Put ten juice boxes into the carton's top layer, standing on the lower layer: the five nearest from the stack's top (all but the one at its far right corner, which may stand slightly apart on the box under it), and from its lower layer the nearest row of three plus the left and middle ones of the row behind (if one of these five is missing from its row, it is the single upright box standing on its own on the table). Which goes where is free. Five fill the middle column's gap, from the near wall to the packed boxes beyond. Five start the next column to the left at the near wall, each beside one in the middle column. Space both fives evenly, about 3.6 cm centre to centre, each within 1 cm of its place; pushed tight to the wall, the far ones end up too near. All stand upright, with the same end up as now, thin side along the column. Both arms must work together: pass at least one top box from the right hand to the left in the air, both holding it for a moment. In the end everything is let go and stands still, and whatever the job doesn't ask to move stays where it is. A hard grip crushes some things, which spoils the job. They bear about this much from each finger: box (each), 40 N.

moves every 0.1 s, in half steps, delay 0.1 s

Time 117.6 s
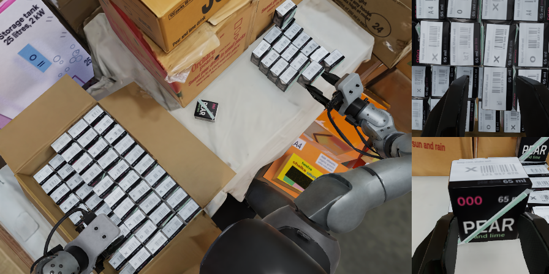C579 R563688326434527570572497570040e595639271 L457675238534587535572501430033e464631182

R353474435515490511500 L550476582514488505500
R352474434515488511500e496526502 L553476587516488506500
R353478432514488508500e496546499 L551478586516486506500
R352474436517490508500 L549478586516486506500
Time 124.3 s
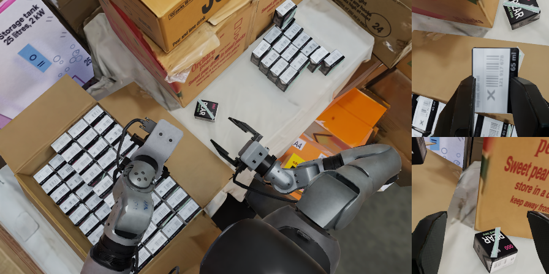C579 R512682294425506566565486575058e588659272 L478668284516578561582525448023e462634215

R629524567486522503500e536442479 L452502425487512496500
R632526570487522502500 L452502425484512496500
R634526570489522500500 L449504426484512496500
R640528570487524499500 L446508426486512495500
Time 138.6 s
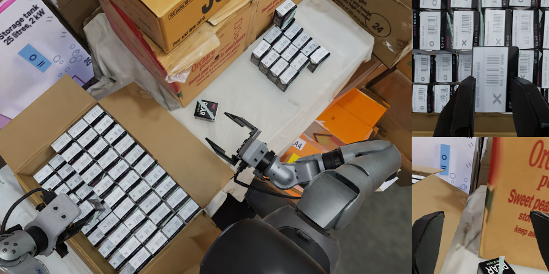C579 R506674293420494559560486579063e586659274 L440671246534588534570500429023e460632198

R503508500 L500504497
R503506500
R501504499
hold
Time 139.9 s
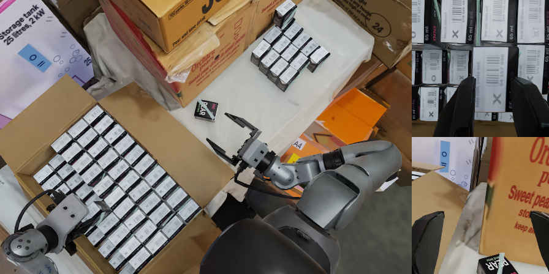C579 R507675293420495559560486579063e587659273 L440682245535588532571498429023e459637198

L507532504
L503524503
L501520499
L500514500
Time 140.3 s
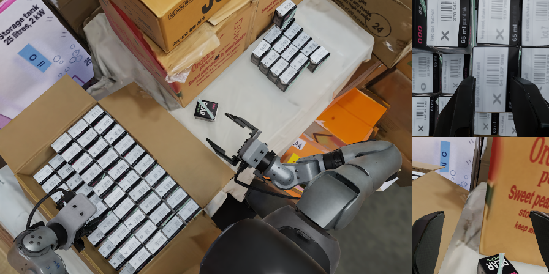C579 R507675293420495559560486579063e587659273 L442688245536588532570497429023e459639198

L500512500
L500506500e499492504
Le499490504
hold
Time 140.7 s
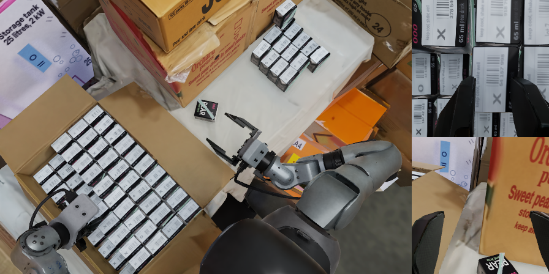C579 R507675293420495559560486579063e587659273 L442689245535588531570498428023e459639199

hold
hold
hold
L500502500499500499514
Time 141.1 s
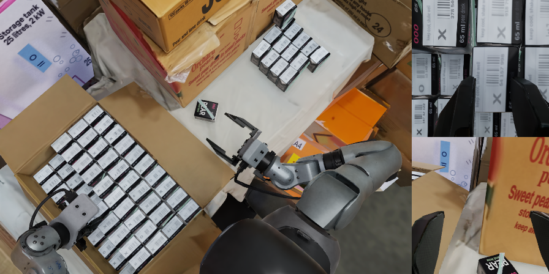C579 R507675293420495559560486579063e587659273 L442689245535588532570498428023e459639199

L500500500499500499510
L499500499500500500505
hold
hold
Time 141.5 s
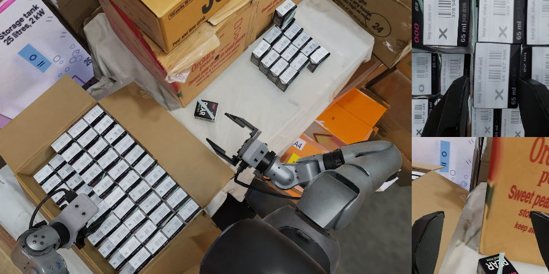C579 R507675293420495560560486579063e587659273 L442690245536588532570498429033e459639199

hold
L500484500
L500468500
L513424495500498500500
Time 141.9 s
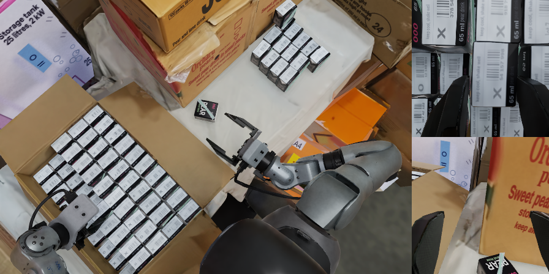C579 R507675293420495560560486579063e587659273 L442688245536588532570498428033e459637198

L527390492
L563384479503494497500
L591400470504494496500
L592428468501496496500
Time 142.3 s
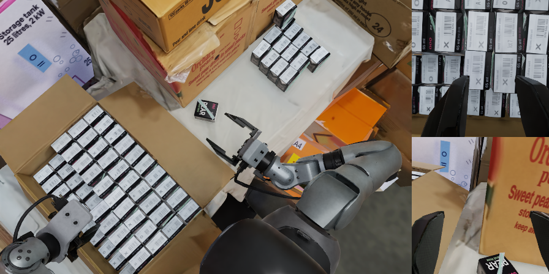C579 R507675293420495560560486579063e587659273 L446670242533588535573500431033e461628190

L580448478500500497500
L545476490
L521490498
L506498503
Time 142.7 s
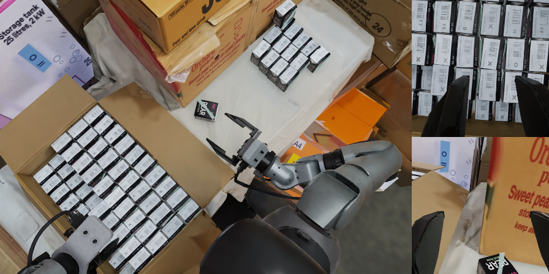C579 R507675293420495560560486579063e587659273 L457661237533587536574499433033e466624180

L502498504
L500496506
L500496506
hold
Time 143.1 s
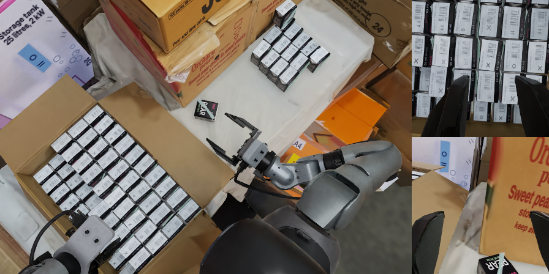C579 R507675293420495560560486579063e587659273 L458661237534587536574499433033e466624180

hold
hold
hold
hold
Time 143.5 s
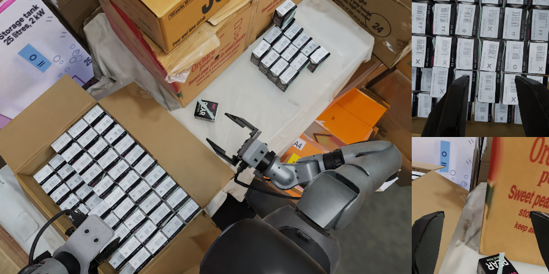C579 R507675293420495560560486579063e587659273 L458661238533587536574500433033e466624181

hold
hold
hold
hold
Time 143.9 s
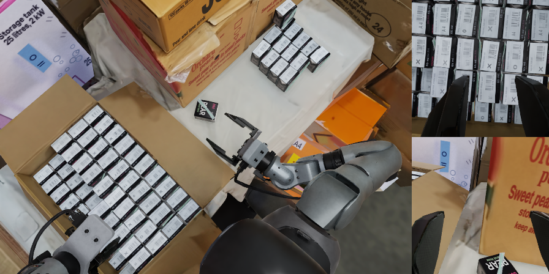C579 R507675293420495560560486579063e587659273 L458661238533587536574500433033e466624181

hold
hold
hold
hold
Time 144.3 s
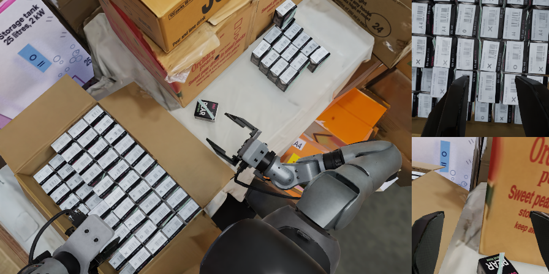C579 R507675293420495560560486579063e587659273 L458661238533587536574500433033e466624181

hold
hold
hold
hold
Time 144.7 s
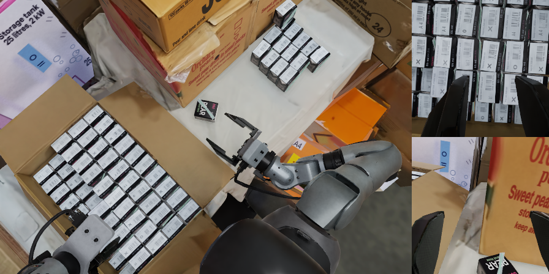C579 R507675293420495560560486579063e587659273 L458661238533587536574500433033e466624181

done
